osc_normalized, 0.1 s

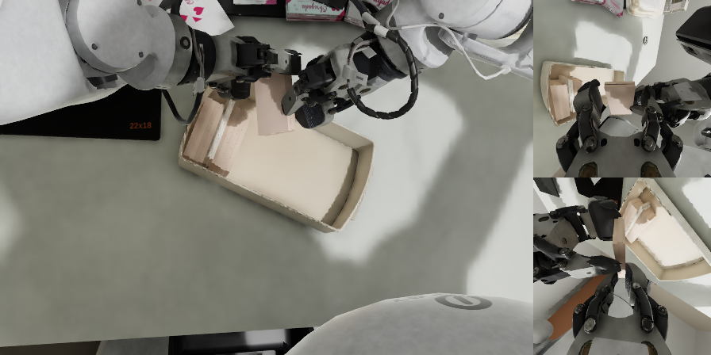R 353 29 197, -19 54 -82, 11 -81 -57, 13. L 401 51 188, 11 -81 -58, -8 -58 81, 66. Camera 146 206 876, 18 -20 -96, -5 -98 20

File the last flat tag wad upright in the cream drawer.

[-0.015, -0.005, -0.038, -0.085, 0.053, -0.091, 1.00, -0.016, 0.070, 0.051, 0.000, 0.000, 0.000, -0.10]
